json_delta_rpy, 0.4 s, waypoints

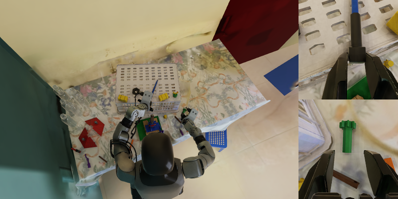R 351 -222 47, 67 -7 -74, -50 -78 -38, 36. L 408 19 182, 63 -30 -71, -41 -91 1, 20. Camera -43 47 1163, 43 -3 -90, -6 -100 0

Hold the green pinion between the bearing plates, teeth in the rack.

{"right": {"position": {"x": 31.8, "y": -2.2, "z": -32.1}, "rotation": {"roll": 1.3, "pitch": 0.0, "yaw": -1.8}, "grip": 0.42}, "left": {"position": {"x": -0.3, "y": 0.1, "z": 0.3}, "grip": 0.00}}
